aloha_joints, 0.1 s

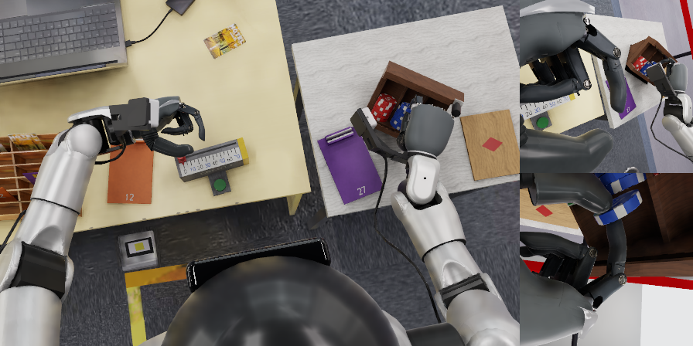R joints -6 -18 14 -70 68 -28 30, 415 -399 93, 55 -25 -80, 67 -44 60, 6, tips 49 120 92, 41 130 117, 16 103 60, 2 115 66, -20 114 63. L joints -50 9 -45 -51 7 -54 -27, 383 39 302, -79 -59 -20, -60 80 2, 22, tips 57 -119 103, 45 -146 109, 21 -111 51, 1 -118 56, -19 -119 55. Camera 153 -28 1260, 16 -3 -99, -19 -98 0
[-0.880, 0.159, -0.783, -0.895, 0.117, -0.941, -0.469, 0.23, 0.057, -0.119, 0.103, 0.045, -0.146, 0.109, 0.021, -0.111, 0.051, 0.001, -0.118, 0.056, -0.019, -0.119, 0.055, -0.108, -0.321, 0.241, -1.222, 1.185, -0.482, 0.532, 0.06, 0.049, 0.120, 0.092, 0.041, 0.130, 0.117, 0.016, 0.103, 0.060, 0.002, 0.115, 0.066, -0.020, 0.114, 0.063]

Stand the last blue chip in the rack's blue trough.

[-0.880, 0.159, -0.783, -0.895, 0.117, -0.941, -0.469, 0.28, 0.057, -0.119, 0.103, 0.045, -0.145, 0.109, 0.021, -0.111, 0.051, 0.001, -0.118, 0.056, -0.019, -0.119, 0.054, -0.111, -0.272, 0.164, -1.209, 1.210, -0.463, 0.475, 0.18, 0.048, 0.118, 0.097, 0.041, 0.131, 0.118, 0.016, 0.103, 0.060, 0.002, 0.115, 0.066, -0.020, 0.114, 0.063]
